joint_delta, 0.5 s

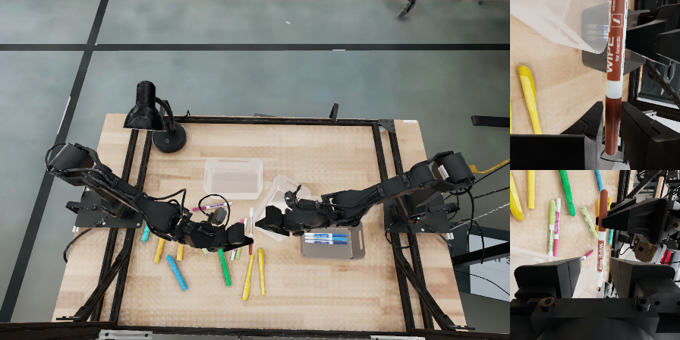R joints 14 94 57 4 12 96, -83 5 160, 1 84 -54, -4 54 84, 33. L joints -25 88 48 7 -22 -103, -128 45 152, 1 -86 -51, -2 -51 86, 10. Camera -321 27 1023, 43 0 -90, 2 -100 1

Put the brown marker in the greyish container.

R495526513528498512501 L500499501499500500490
